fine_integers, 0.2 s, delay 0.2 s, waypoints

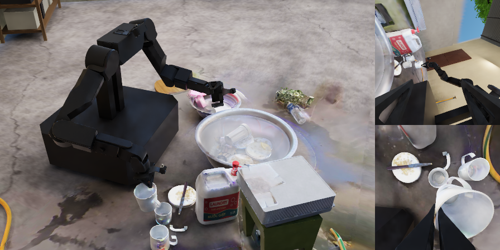R 312 -420 204, 25 5 -97, 10 -99 -2, 5. L 428 170 354, 13 -98 18, -24 14 96, 98. Camera 871 -1465 1331, -28 78 -56, 94 34 0
31226,-42026,20396,-30798,-1546,-3903,484,42777,17049,35400,13983,-588,2931,9832

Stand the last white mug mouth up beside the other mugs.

29632,-46151,14616,-32031,-1795,-3457,0,42788,17081,35432,14008,-580,2967,9908
